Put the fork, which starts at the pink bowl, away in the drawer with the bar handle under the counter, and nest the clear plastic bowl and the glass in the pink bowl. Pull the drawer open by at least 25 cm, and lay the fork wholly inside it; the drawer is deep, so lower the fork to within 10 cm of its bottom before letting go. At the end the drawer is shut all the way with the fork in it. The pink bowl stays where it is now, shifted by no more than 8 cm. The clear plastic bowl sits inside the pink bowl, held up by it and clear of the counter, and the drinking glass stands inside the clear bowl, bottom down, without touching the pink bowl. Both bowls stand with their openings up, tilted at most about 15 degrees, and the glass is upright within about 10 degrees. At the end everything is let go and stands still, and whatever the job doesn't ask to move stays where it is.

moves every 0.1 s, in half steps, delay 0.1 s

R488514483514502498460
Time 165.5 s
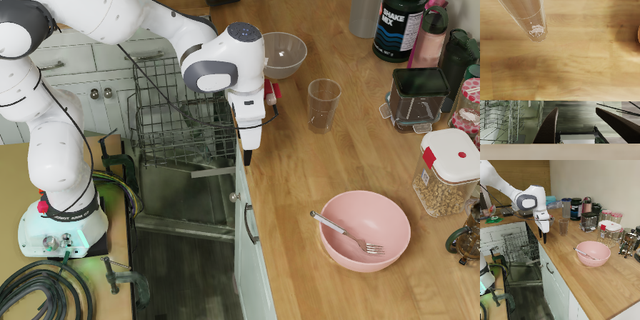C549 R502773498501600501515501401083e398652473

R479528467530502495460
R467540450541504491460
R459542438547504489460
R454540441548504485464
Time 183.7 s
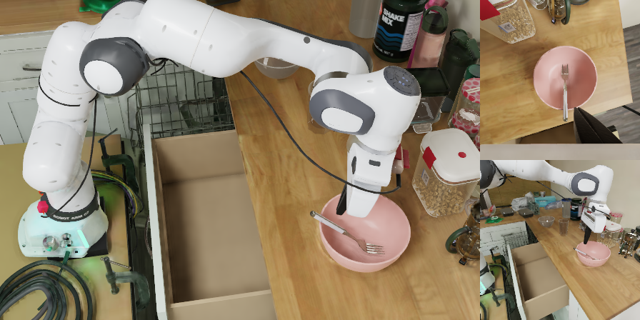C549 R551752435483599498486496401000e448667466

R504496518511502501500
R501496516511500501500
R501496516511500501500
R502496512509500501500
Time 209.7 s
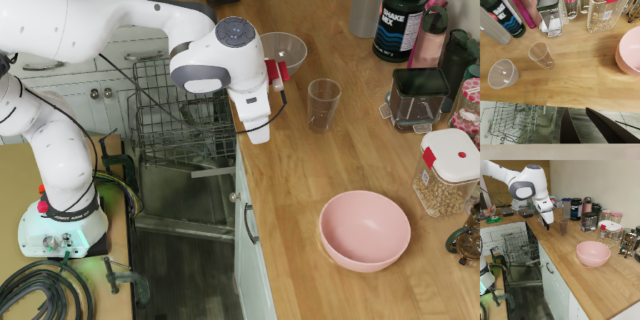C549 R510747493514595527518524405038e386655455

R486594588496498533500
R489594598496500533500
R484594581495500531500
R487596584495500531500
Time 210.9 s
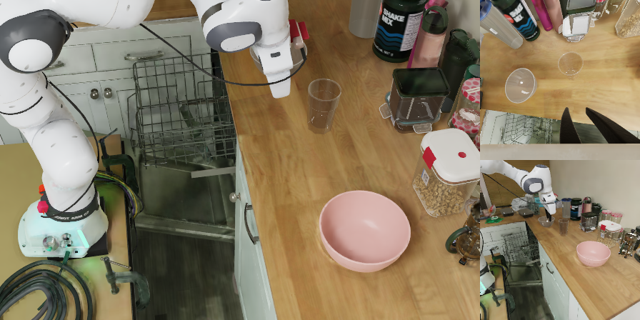C549 R522746526511595527519525405038e406652467

R487608584493500532500
R490608593493500532500
R484610574493500530500
R485614578491500530500
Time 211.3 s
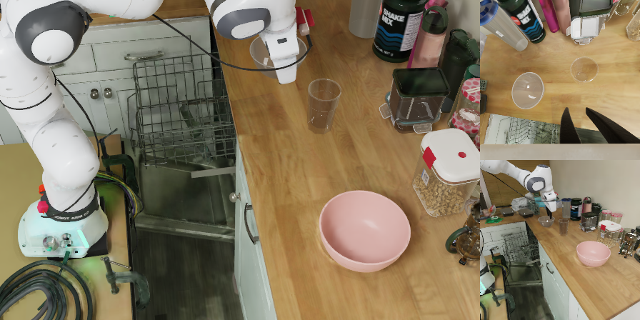C549 R526745538511595528519525405038e412653472

R486616580491500532500
R487614590491500532500
R481616573491498532500
R480618576490498533500
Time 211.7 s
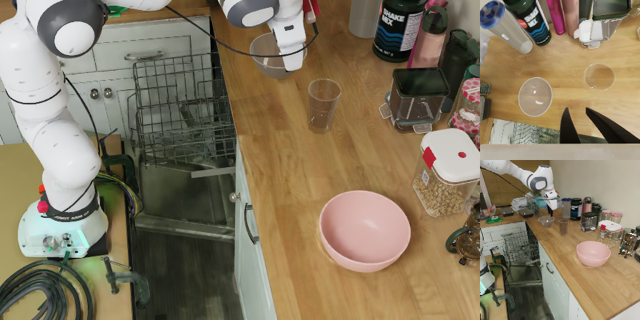C549 R531745550511595528519526405038e420654479

R481620578490500533500
R483618583490500533500
R476620571490500533500
R475622565490498533500
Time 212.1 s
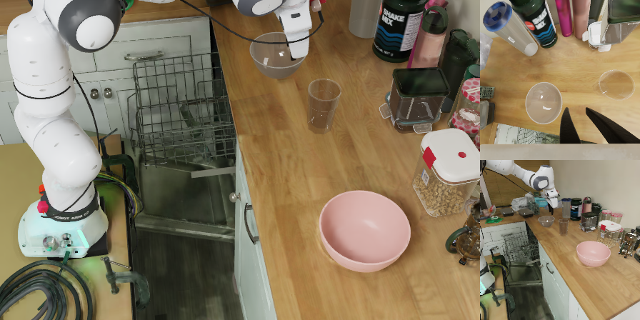C549 R534745561511595528518526405038e425657485

R473624555490498533500
R471624547490500533500
R467624542489500531500e566542550
R464624537489500531500e563540545
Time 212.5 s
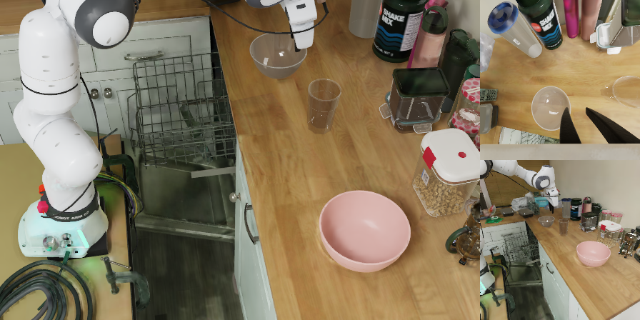C549 R537745569510595528518526405038e430659489

R462626527489498531500
R465626515487498531500
R467628508484498530500
R465628509484500530500
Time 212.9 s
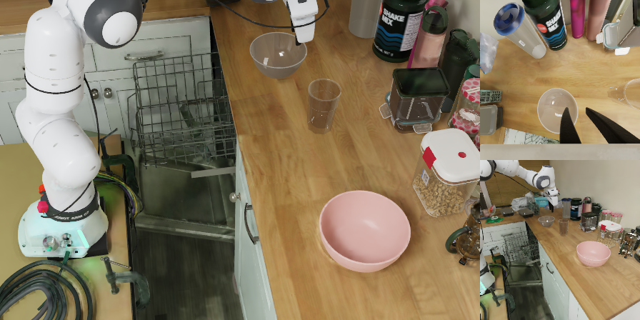C549 R538744574509595529518527406038e432661491

R464630512484500530500
R462630506484498530500
R460632500484498530500
R458630494484498528500
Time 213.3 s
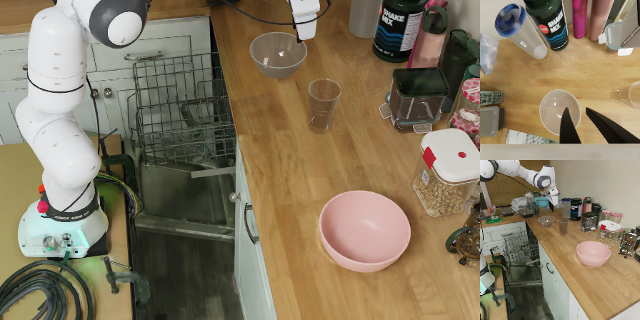C549 R539744576509595529518528406038e434662492

R457630491486498528500
R455630491486498528500
R455630491486498528500
R462620493487500525500
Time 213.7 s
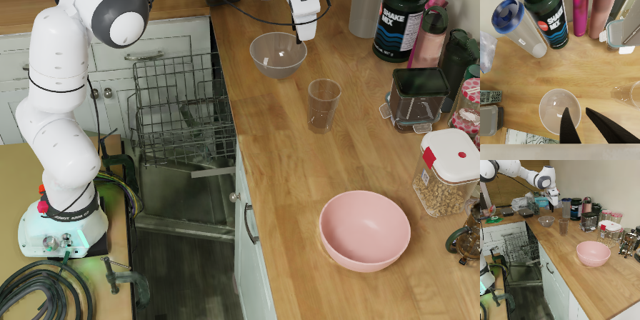C549 R538747576506596528518526405038e435662493

R473598494490500520500
R482568495494500513500
R491532497498500507500
R496504499
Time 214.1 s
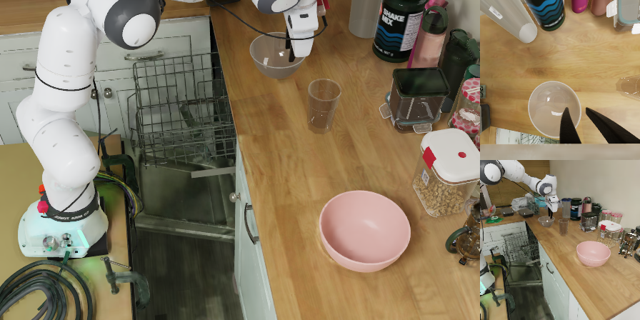C549 R534761575497597522516523404038e439665496

R496486501
R496482501
R494486502
R494490500
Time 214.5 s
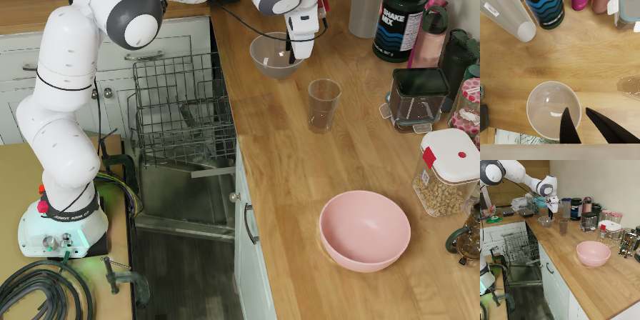C549 R534761575497597523516523404038e440666497

R493496498
R495500497
R497504497
R497506497
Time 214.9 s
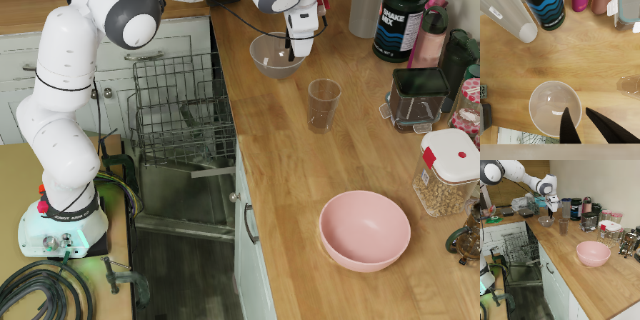C549 R534760575496597523515523404038e439665496

R497504497
R499504498
hold
hold
hold
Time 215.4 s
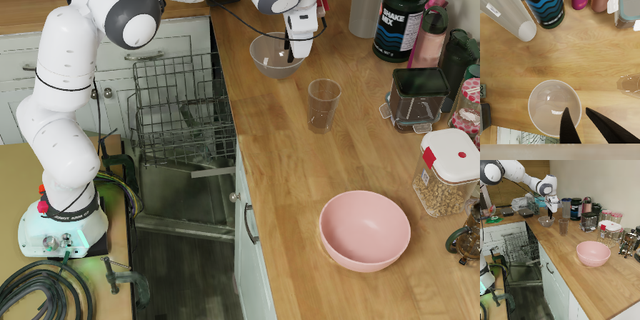C549 R533761575496597523515523404038e439665496

hold
R493516490
R486530481
R481540474
R484534478
R490530489
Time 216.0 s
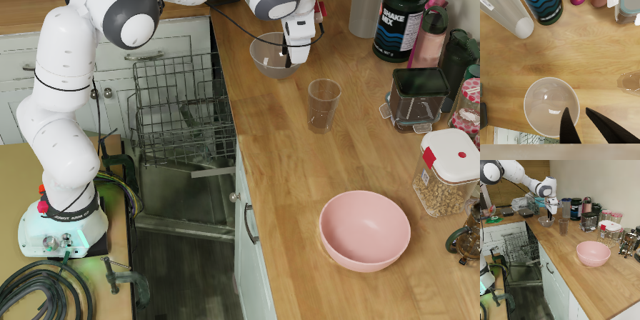C549 R531766572496597523515523404038e438665495

R497524499
R500522506
R502522508
R504522511
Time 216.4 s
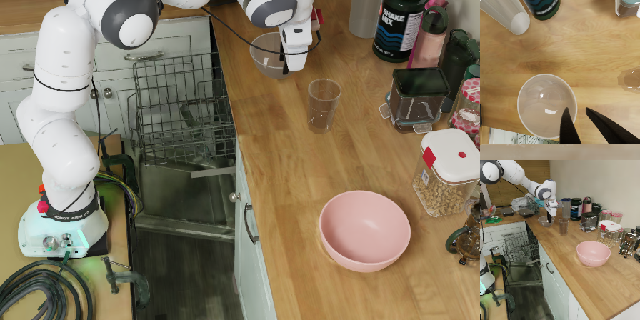C549 R530769571496597523515523404038e438664495

R504524513
R505526515
R506526517
R507522517
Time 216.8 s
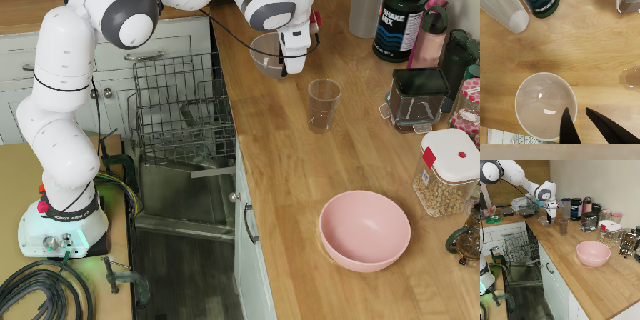C549 R529770571496597523515523404038e438664495

R509518516
R511514515
R511514515
R511512513
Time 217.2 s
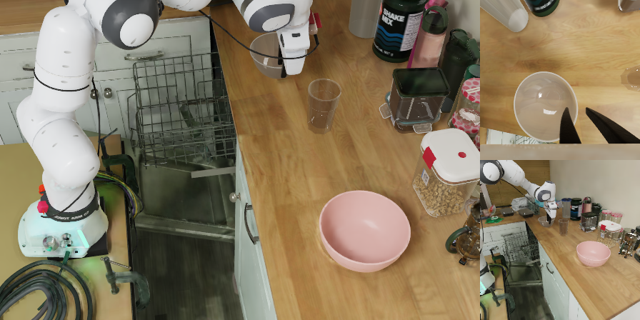C549 R529772572496597523515523404038e438665496

R510508511
R507502510
R506498506
R503496503
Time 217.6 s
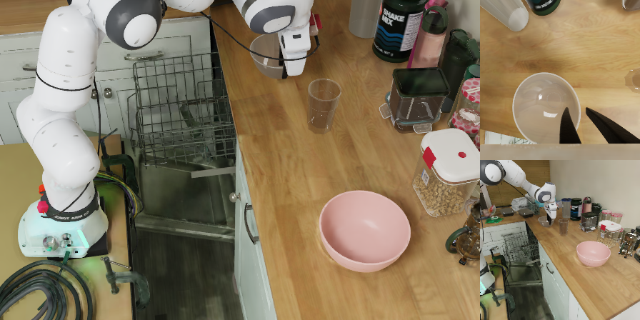C549 R530773573497597523516524404038e439666497

R501496497
R499498496
R496498495
R496500495
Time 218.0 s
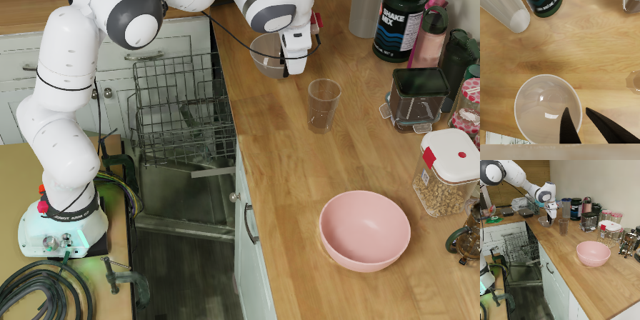C549 R531773574497597523516524404038e440666497

R496500495
R496500495
R496500495
R496500495
R497500497
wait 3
R497498499500500500463
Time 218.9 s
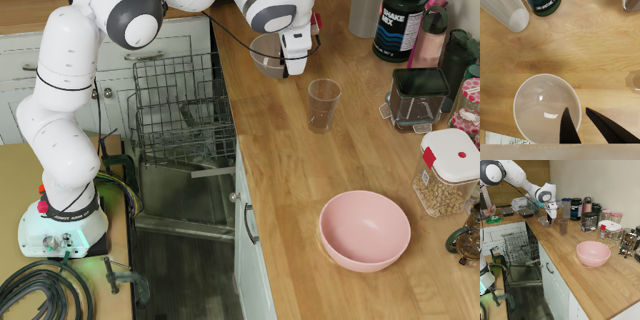C549 R531773573496597523516523404038e440666497

R497498499500500500463
R497498499500500500478
hold
hold
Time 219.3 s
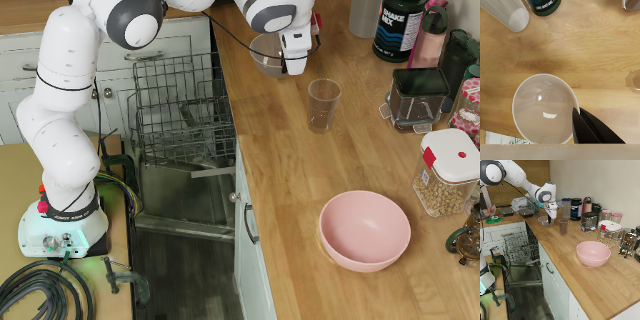C549 R531773573496597523516523404005e440666497

hold
R499456498
R499412498
R500372500
R502348499
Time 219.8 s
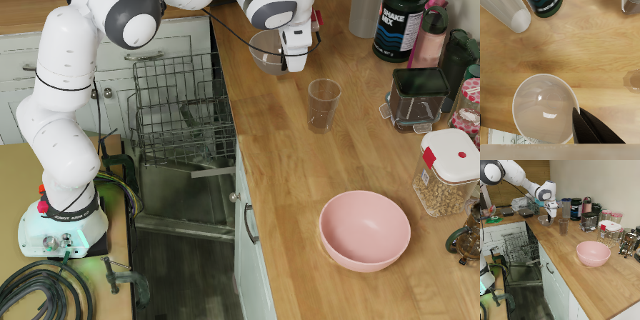C549 R530766573495597524516524404005e438664495

R503344495
R505350490
R516372459495504497496
R528392430495504497496
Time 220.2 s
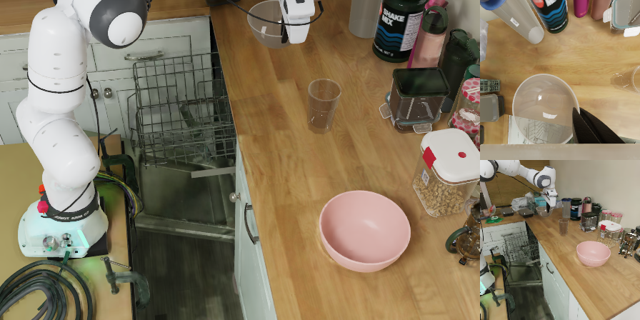C549 R529744573495596526517526405005e433661492

R537434406492504496496
R542468394492504496496
R541492392492502496496
R531504419493500498496
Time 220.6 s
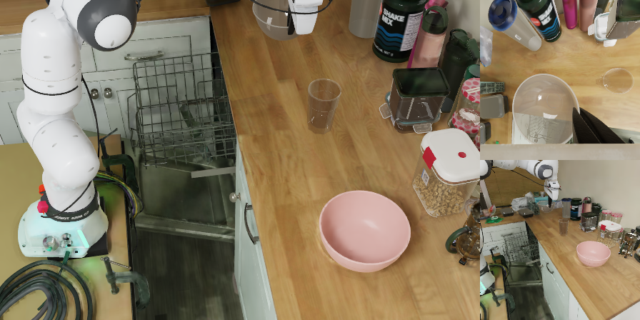C549 R533732560495597526515526405005e431659487

R524508419495498497496
R521506415
R522502405
R516500419
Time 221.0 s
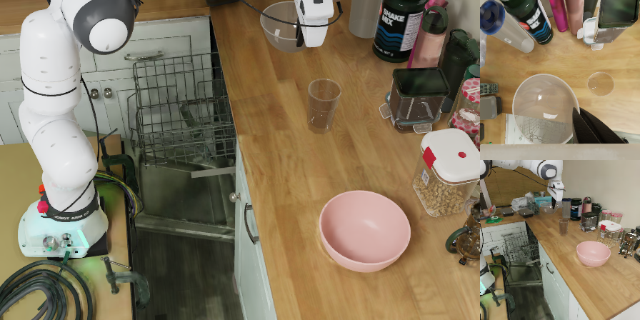C549 R538734549495597525515525404005e431659485

R515498417
R515498415
R517500408
R513500424
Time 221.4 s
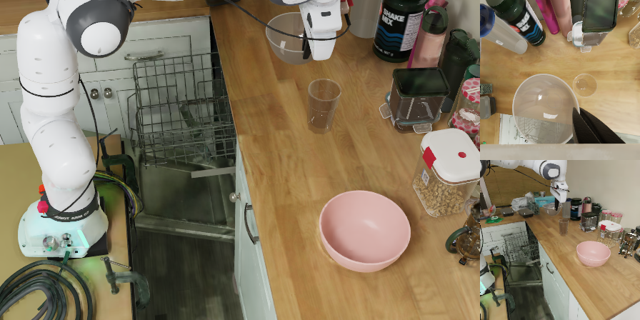C549 R540733538496597524516524404005e430658482

R515500422
R516498419
R520498412
R517498427
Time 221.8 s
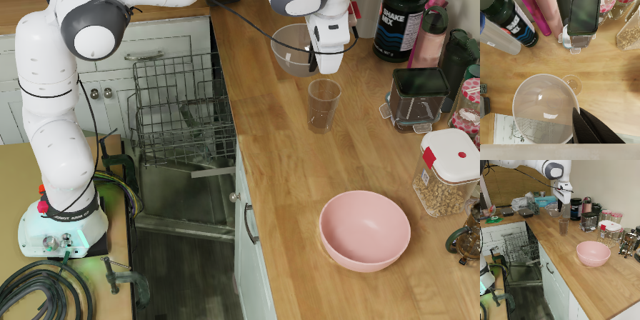C549 R543733526496597524516524404005e430658480

R518498425
R517498423
R521498414
R517496429
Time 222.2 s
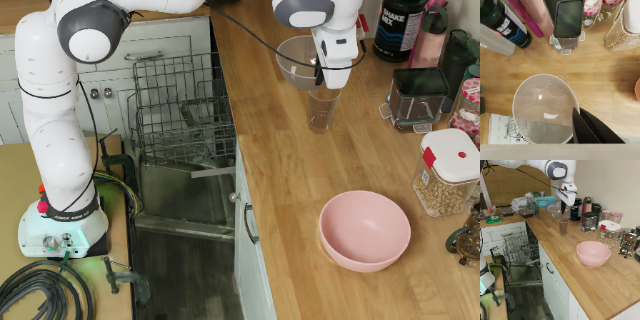C549 R545734515496597523516524404005e431658478

R520496426
R524494425
R527494416
R526494431
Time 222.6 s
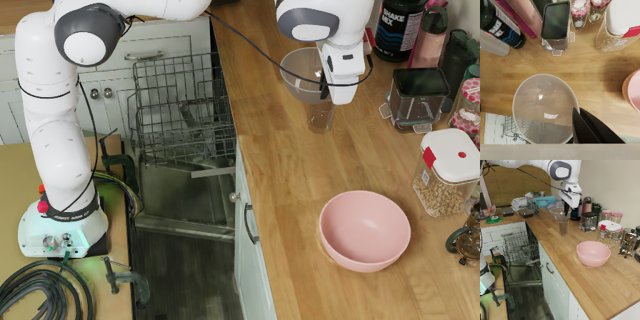C549 R547734503496597524516524404005e431658476

R531496427
R534500424
R540502414
R538506429
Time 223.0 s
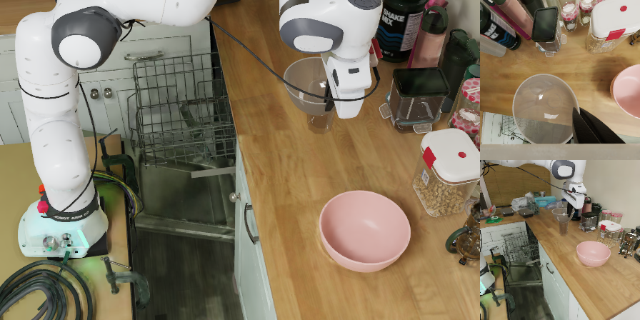C549 R549732492496597524516525404005e432658474

R541506426
R544508423
R545506412
R542506428
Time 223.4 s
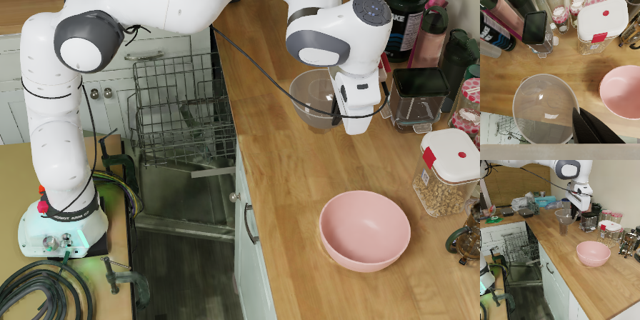C549 R552732481497597524516525404005e434659473

R542506421
R543506419
R545506410
R541506424
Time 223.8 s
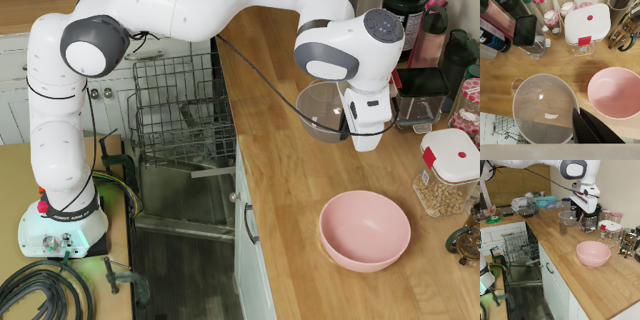C549 R555732469497597525516525404005e439661472

R541508419
R543508417
R545508406
R540508422
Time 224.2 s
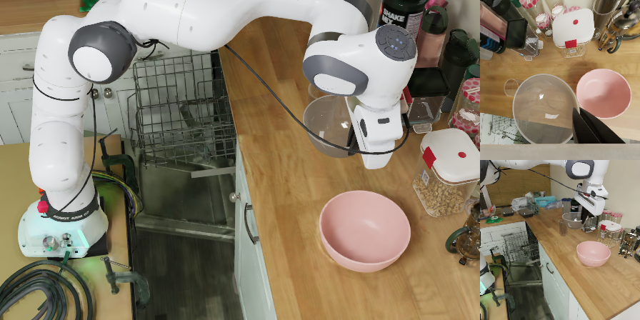C549 R558732457497597525516525404005e444664469

R543508417
R543510413
R545508404
R539510418
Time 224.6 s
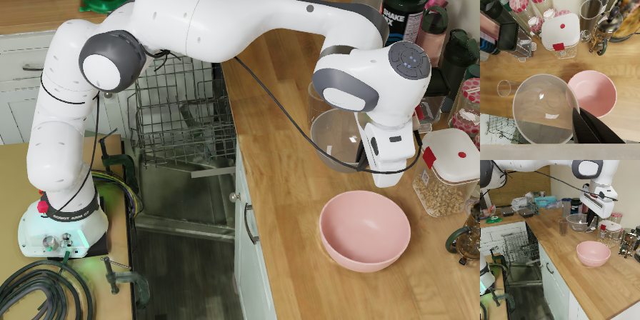C549 R561732447497597525516525405005e449668467

R540520414
R541528411
R542534407
R537532419
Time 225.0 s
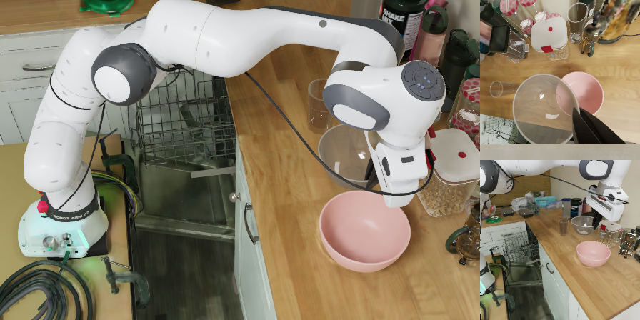C549 R564733435497597525516525405005e456674462

R534538428
R530542442
R526540450
R524538457
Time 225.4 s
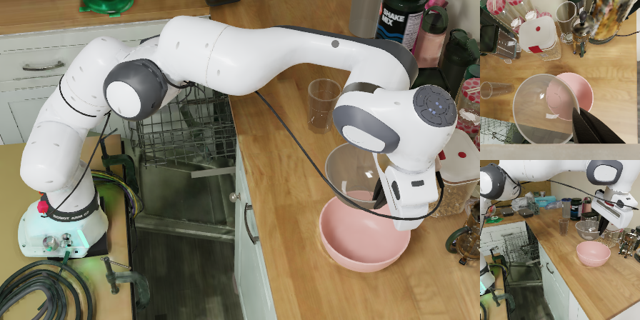C549 R567738427496597524516524404005e461679458

R521532460
R517528463e518530471
R516526465
R514524466
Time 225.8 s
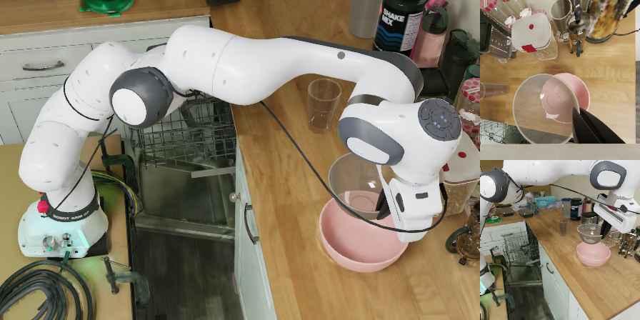C549 R569741425496597525516525405005e463682457

R513524462
R512526460
R512524467
R512520471
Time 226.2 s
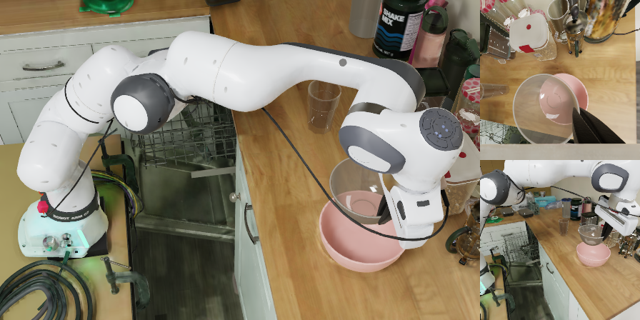C549 R569743422496597525516525405005e463683455

R511516475
R509514476
R507512477
R507514477
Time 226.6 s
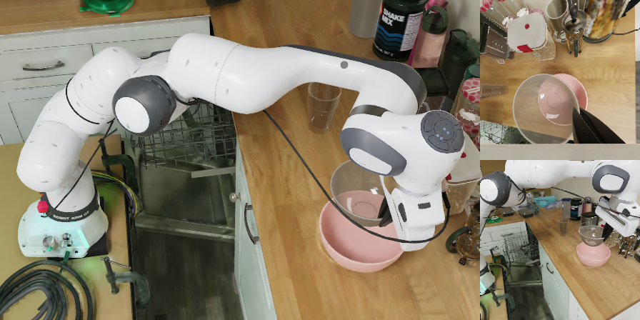C549 R569743422497597525516525405005e464684454

R505514477
R505510484
R503506491
hold
